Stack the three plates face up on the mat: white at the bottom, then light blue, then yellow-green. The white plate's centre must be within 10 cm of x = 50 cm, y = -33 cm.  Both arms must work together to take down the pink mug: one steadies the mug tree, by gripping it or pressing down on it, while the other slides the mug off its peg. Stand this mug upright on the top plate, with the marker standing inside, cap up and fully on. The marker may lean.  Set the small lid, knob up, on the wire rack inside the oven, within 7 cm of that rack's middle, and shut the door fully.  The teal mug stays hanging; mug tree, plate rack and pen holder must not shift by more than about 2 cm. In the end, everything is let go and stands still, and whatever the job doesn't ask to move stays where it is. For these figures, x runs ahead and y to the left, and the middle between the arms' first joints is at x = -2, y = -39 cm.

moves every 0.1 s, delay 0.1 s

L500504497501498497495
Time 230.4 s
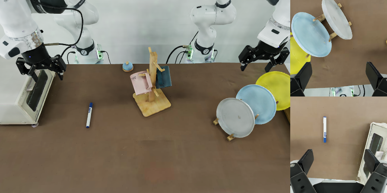C553 R412647375502600497400502491088e404585496 L604642383499600501400499505088e600585502

L500509495501495494495
L500517489503490488483
L500524484504487482488
L499528479505485479480
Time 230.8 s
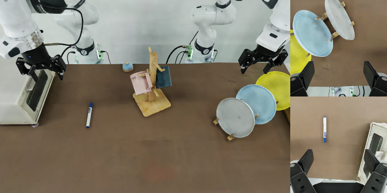C553 R412647375502600497400502491088e404585496 L604645383504600503400504500076e600586500

L498529475504484478491
L499527473504483477484
L501524473505483477493
L502522474505482477486
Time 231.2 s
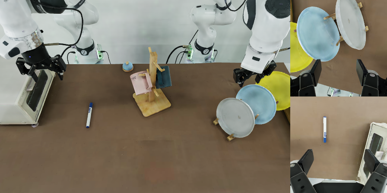C553 R412647375502600497400502491088e404585496 L603655378524597510404525485057e597589491

L502521474505482477493
L502512479503487483494
L501511480503488485495
L502508482502489485495
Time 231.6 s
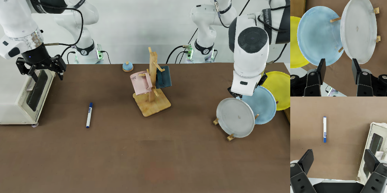C553 R412647375502600497400502491088e404585496 L603664373540590520414544474046e594595478

L503506483502489485495
L502502486501492488500
L502502486501492489500
L502500488501493490500
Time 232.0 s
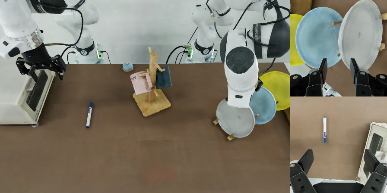C553 R412647375502600497400502491088e404585496 L603668370547584526422553468041e591601470

L503499489501493490500
L502500489501494490500
L502501489501494490500
L501501489500494490500
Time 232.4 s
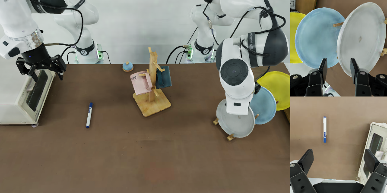C553 R412647375502600497400502491088e404585496 L603671368551581530427559465041e589606464

L501500489500495491500
L501497491500496493500
L501494493499497495500
L502492495499498496500
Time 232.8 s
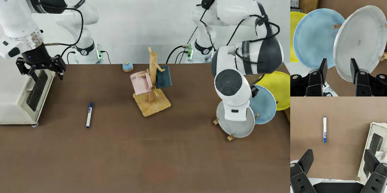C553 R412647375502600497400502491088e404585496 L603673367554578533432563463041e587610460

L502491496499498496500
L502491497499499496500
L502492497499499496500
L501494497499499497500
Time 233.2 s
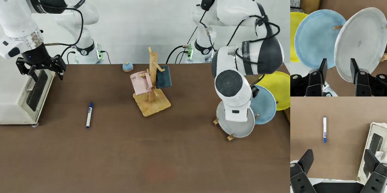C553 R412647375502600497400502491088e404585496 L603672366554577533433564462041e587611460

L500497498
hold
hold
hold
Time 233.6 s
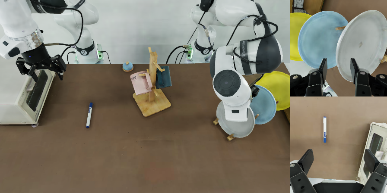C553 R412647375502600497400502491088e404585496 L603671366556576533435565461041e586612459

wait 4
L504504503
L507508505501500500500
L512514508
L515519511501500499500
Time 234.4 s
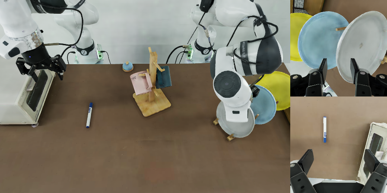C553 R412647375502600497400502491088e404585496 L604671366556576534435565461041e586612459

L513517509
L509512508
L505506507
L503502506
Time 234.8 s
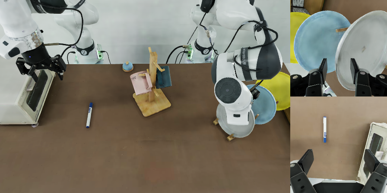C553 R412647375502600497400502491088e404585496 L607676367557574536436567462041e587612459

L502501505
L502501505
L503501507
L503503509
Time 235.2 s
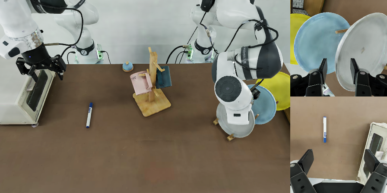C553 R412647375502600497400502491088e404585496 L607675366557575533436566461041e587611459

L502506509502500501460
L501508507502500501460
L499508503502500500461
L498506500501499500477
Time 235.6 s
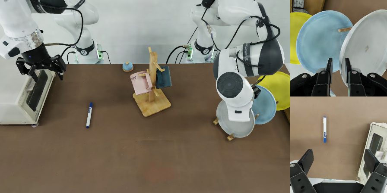C553 R412647375502600497400502491088e404585496 L608675368557575533435566461015e588609462

L498502499500499500493
L499502499
L499502499
L499502499
L499502499
L499502499
L498502499
L498501499
L499498499
L499495499
L500484500
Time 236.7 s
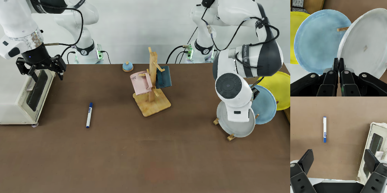C553 R412647375502600497400502491088e404585496 L608675368557575534436566461005e588609462

L501472500
L502457501
L503445501
L504439501
L506436501502503501496
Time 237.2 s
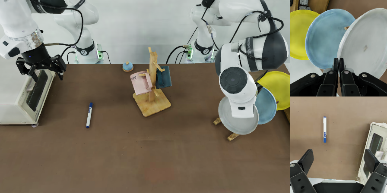C553 R412647375502600497400502491088e404585496 L608667369556575535437566458005e588609462

L506451501502504501496
L506467499502504500496
L505481498502504499496
L505489499503504499496
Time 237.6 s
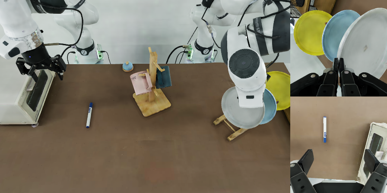C553 R412647375502600497400502491088e404585496 L608656370554577534436564458005e588609462

L505490499503504499496
L505490499503504499496
L504491498502503499496
L502493498
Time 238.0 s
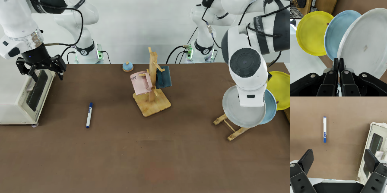C553 R412647375502600497400502491088e404585496 L609654370555576534435565460005e588609462

L500497498
L498500498
L498501498
hold
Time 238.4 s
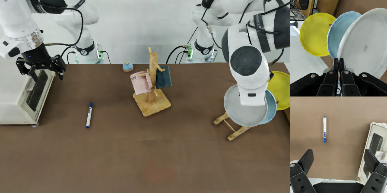C553 R412647375502600497400502491088e404585496 L610653369556575534435566461005e588609461

hold
hold
L502499501
hold
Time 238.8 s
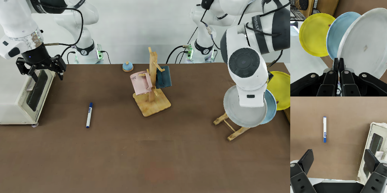C553 R412647375502600497400502491088e404585496 L609653369556575534436566461005e587610461

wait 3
L497502501498501504496
L495505501497502507496
L488511502494503514496
L482518504492505520496
L475524508490505525496
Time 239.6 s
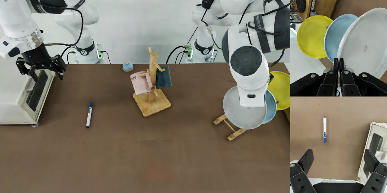C553 R412647375502600497400502491088e404585496 L608654367554578531432562461005e588609462

L472527514490505527496
L467532518490505527496
L463536521490505527496
L460540523490505526496
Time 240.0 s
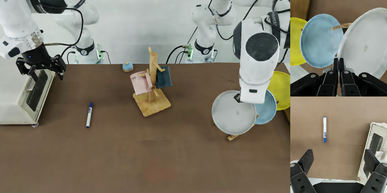C553 R412647375502600497400502491088e404585496 L602661365535592520417540461005e593601470

L458541524490504525496
L466533523492502520496
L467532523493502519496
L465532521492502520496
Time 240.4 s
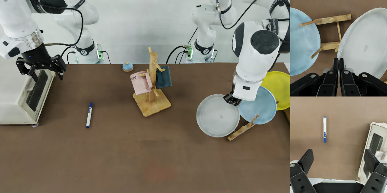C553 R412647375502600497400502491088e404585496 L592672367516598511409519464004e595594479

L468529518493501518496
L467531518493501518496
L466532518492501519496
L467529517492500519496
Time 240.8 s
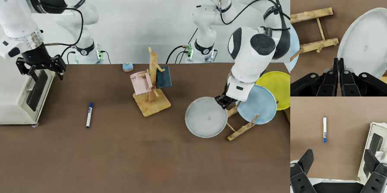C553 R412647375502600497400502491088e404585496 L584682369501600504405502468004e596592483

L467531518492500519496
L467531518493500519496
L469528517493500518496
L469529517493499518496
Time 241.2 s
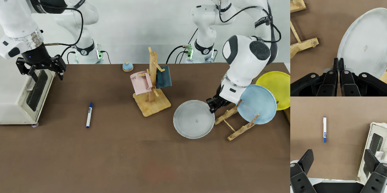C553 R412647375502600497400502491088e404585496 L574692370484599499405484473004e597591485

L470528516493499518496
L473527515493498517496
L482519513495497513496
L486516510496497511496
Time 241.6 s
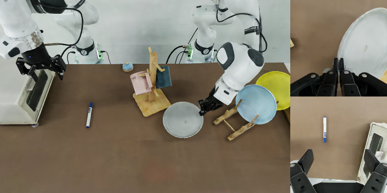C553 R412647375502600497400502491088e404585496 L565701372468595494408467478004e597591485

L487514508496497510496
L487513506496497510496
L489514505497496509496
L491514504498495507496
